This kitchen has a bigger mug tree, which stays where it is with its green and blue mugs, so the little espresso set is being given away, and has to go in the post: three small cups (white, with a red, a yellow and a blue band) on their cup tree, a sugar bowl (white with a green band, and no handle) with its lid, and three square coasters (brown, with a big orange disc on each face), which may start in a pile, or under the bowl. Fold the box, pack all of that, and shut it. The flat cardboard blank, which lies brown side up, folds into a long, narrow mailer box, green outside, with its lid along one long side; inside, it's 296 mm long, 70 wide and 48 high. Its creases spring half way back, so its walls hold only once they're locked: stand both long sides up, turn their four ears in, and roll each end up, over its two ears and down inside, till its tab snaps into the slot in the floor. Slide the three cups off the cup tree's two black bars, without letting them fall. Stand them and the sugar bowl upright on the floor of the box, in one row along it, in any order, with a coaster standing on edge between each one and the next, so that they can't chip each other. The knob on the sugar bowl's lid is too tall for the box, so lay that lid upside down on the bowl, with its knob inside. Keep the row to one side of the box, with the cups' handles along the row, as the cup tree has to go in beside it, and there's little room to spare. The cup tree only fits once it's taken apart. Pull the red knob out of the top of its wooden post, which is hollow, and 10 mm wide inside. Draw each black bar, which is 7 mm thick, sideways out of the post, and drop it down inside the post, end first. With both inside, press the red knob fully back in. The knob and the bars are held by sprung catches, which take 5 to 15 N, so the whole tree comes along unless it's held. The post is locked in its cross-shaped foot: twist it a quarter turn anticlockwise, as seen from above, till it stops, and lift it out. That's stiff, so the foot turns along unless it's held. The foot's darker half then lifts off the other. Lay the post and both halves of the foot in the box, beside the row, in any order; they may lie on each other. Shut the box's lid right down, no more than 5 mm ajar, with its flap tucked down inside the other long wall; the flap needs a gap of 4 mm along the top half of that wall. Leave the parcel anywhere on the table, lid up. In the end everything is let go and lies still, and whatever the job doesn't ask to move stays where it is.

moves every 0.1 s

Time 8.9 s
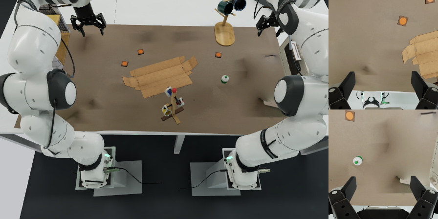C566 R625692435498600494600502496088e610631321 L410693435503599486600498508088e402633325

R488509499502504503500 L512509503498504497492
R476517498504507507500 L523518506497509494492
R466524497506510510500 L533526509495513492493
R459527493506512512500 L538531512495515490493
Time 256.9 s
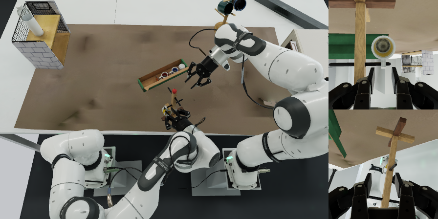C566 R528721383434561456565517426042e604629310 L503730353451542577415500447030e437686234

R511480482486509507500
R511479482486508507500
R507481488490506506500
R505480491492506506500
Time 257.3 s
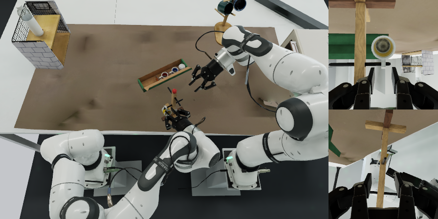C566 R533720378430553453559507420042e606628307 L503730353451542577415500447030e437686234

R503479492493505506500
R503479492493505506500
R503479493494505506500
R503479494494505506500
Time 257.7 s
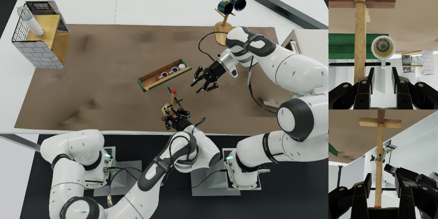C566 R535719375427549452556502417042e607628306 L503730353451542577415500447030e437686234

R503479494494504506500
R503479494494504506500
R501481497496504505500
R499482499498503505500
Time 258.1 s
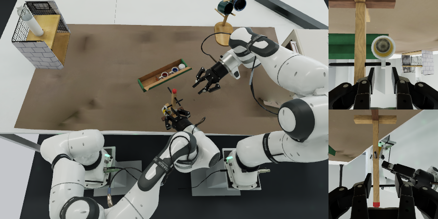C566 R537718374426546451554497416042e607628305 L503730353451542577415500447030e437686234

R497482500499502505500
R496482500500502505500
R496483501500502505500
R496483501500502505500
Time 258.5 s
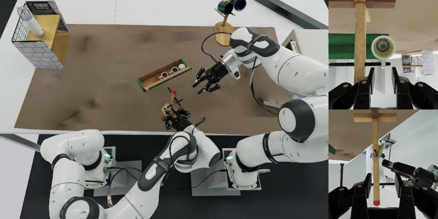C566 R537716373425544451554497416042e607628305 L503730353451542577415500447030e437686234

R498486501501502504500
R500491501
R500495500
hold
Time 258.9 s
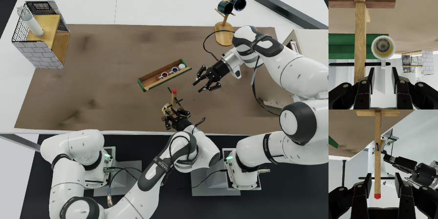C566 R536713374423543452552500415042e608628303 L503730353451542577415500447030e437686234

hold
R500502500
R500502501
R500502501
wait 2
L496502505500502499500
L493505509499503499500
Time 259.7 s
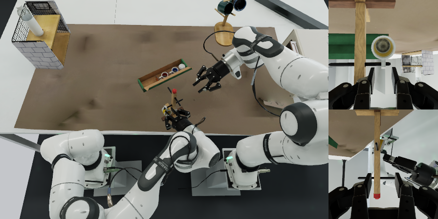C566 R536713373423542452552500415042e608628302 L503730353451542577415500447030e437686234

L491507512499503499500
L490508514498504498500
L491508513498504498500
L493508511498503499500
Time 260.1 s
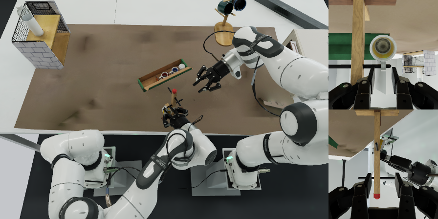C566 R536713373423542452552500415042e608628302 L501731356453542577415500448030e436686234

R487494497 L495507507498503499500
R474488493 L498506504498502499500
R468485491500501500500 L499505503498502498500
R463497488 L500505502498502498500
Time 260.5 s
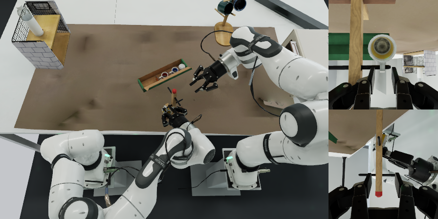C566 R531711372422540452552500415042e607628302 L500732357453542577415500448030e436686234

R462510487501502497500 L500505502498502498500
R468515488500502497500 L500505502498502498500
R472519486500502497500 L499505502498502499500
R474520486 L498504501
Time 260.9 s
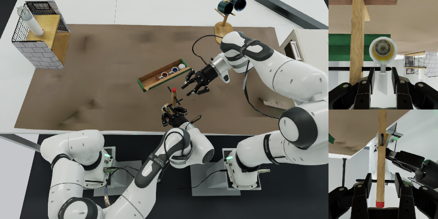C566 R522715369422541453551500414042e606628302 L500733358454543578414500449030e435686234

R475518487 L499503500498501499470
R475516486 L500501500499500499470
R481511490 L500500500499500500472
R487507494 L500500500500500500489
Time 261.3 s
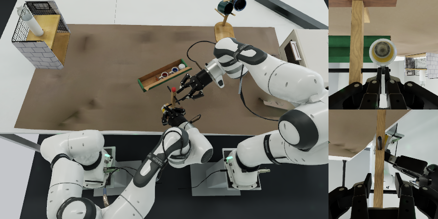C566 R516719366422542454551500414042e605628301 L500733358455544578414500450008e435685234

R492504498 L500500500500500500493
R494502500 L500500500501500500493
R495502500 L501498499501500500493
R496502500 L502496497
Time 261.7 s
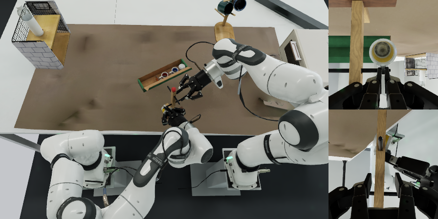C566 R515719365422542454550500414042e605628302 L500733358455544578414500450008e435685234

R497501500 L501495495
L499494493
L495494491
L490495490
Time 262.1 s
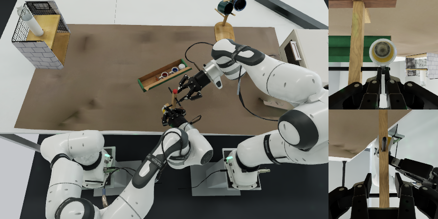C566 R515720365422543454551500414042e605628302 L500732356456544578413501451008e433685233

R500499501 L485496490
R500499501 L483497489
R500499501 L482496487
R500499501 L482496484
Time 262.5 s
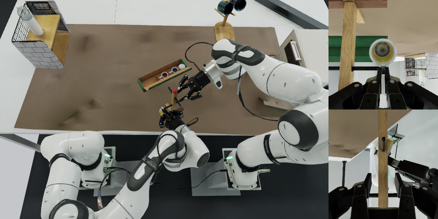C566 R515720365422543454551500414042e605628302 L496732354456545578413500451008e429684231

R500499501 L480494480500497499493
L478492477500497497493e471494492
L470491483500494490493
L463492490499492483493
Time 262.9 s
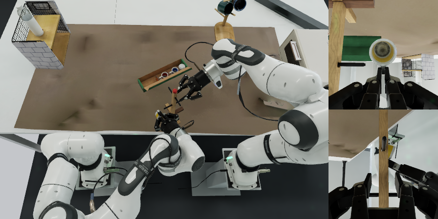C566 R514720365422543454551500414042e605628302 L490730349457547577414503450008e421683229

L456493497499489478493
L453494501498488476493
L456494505499487475493e458491497
L459493508499487474493e461494498
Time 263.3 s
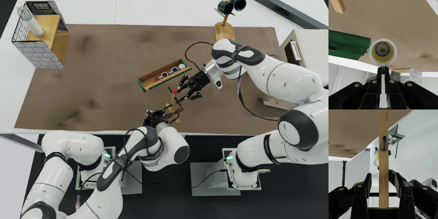C566 R514720365422543454551500414042e605628302 L477729349461560569422518440008e409680228

L464492514499486475493
L468492519499485475493
L473490526499484476493
L478487531499483476493
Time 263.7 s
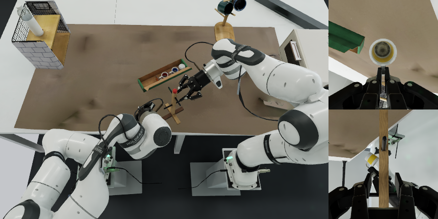C566 R514720365422543454551500414042e605628302 L467728355468573560437531429008e403676230

L485486535499483477493
L491484538499482478493
L499485540498480479493
L507487541496480480493
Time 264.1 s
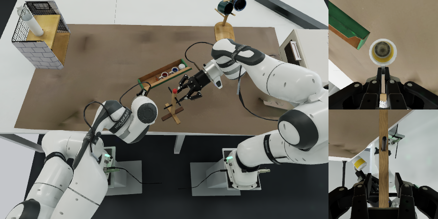C566 R514720365422543454551500414042e605628302 L462725366476582553457540419008e409673232

L514489540495480481493e544461533
L519489535494482483493e539457537
L523490529494484486493
L521491519495489490493
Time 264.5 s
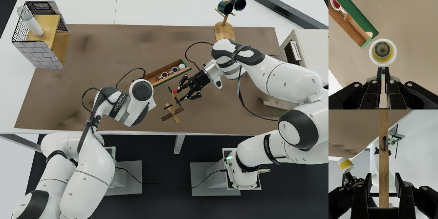C566 R514720365422543454551500414042e605628302 L463724376481587545476540412008e419665239

L520491516496490491493
L518490514497491492493
L516490514498491493493
L514489514498492494493
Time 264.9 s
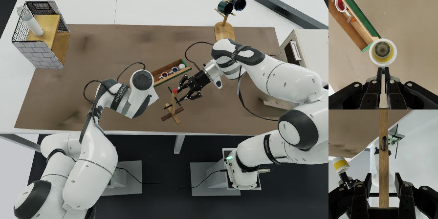C566 R514720365422543454551500414042e605628302 L466724379484590540484538409008e423659244

L513489514499492494493
L513489513499493494493
L513490513499493494493
L513490512499493495493
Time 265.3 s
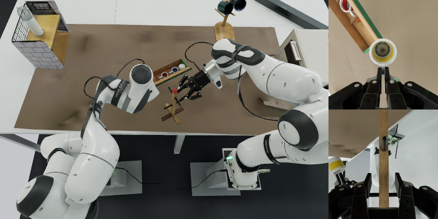C566 R514720365422543454550500414042e605628302 L467723382486592538489537408008e425657247

L512490509499494496493
L511490507499495497493
L510491505500496498493
L509491504500497498493
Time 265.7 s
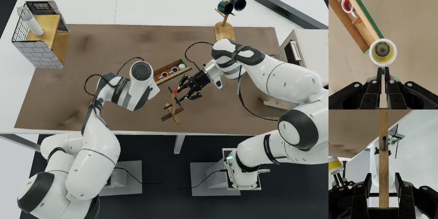C566 R514720365422543454550500414042e605628302 L468723383487592537491536407008e426655249

L509491503501497499493
L508491503501497499493
L507492503500497499493
L504495502
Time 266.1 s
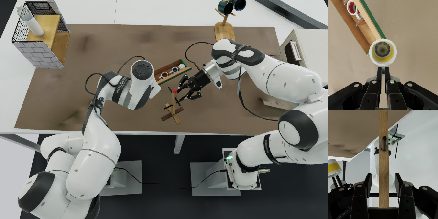C566 R514720365422543454550500414042e605628302 L469721384488592538494537407008e426655249

L502499500
hold
L499502498
L499502498
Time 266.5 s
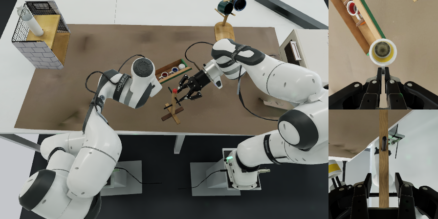C566 R514720365422543454550500414042e605628302 L470721384488593536495536407008e427654251

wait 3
L498499500
L498499500
L498499500
L498499500
L498499500
L498499500
L498499500
L498499500
L498499500
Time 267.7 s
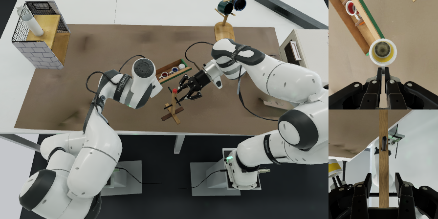C566 R514720365422543454550500414042e605628302 L470721384488593536495535407008e427655251

L498499500
L499490512499496497493
L500481524496491493493
L500479527495490492493
